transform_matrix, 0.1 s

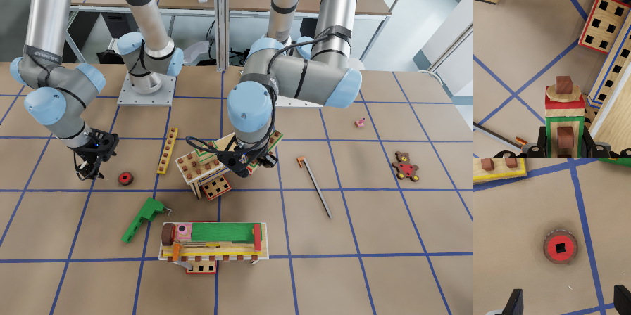R 504 -388 108, 0 0 -100, 98 -20 0, 86. L 540 113 230, -20 17 -97, -64 -77 0, 32. Camera 869 24 809, -50 5 -87, 2 100 4
right matrix: 0.198 0.980 0.002 0.504 0.980 -0.198 0.003 -0.388 0.003 0.001 -1.000 0.108; gripper: 0.086
left matrix: 0.740 -0.643 -0.195 0.540 -0.621 -0.766 0.168 0.113 -0.258 -0.003 -0.966 0.230; gripper: 0.032

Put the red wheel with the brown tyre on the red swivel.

right matrix: 0.146 0.989 0.002 0.506 0.989 -0.146 0.003 -0.377 0.003 0.002 -1.000 0.096
left matrix: 0.706 -0.683 -0.189 0.537 -0.659 -0.731 0.178 0.098 -0.259 -0.001 -0.966 0.244; gripper: 0.000
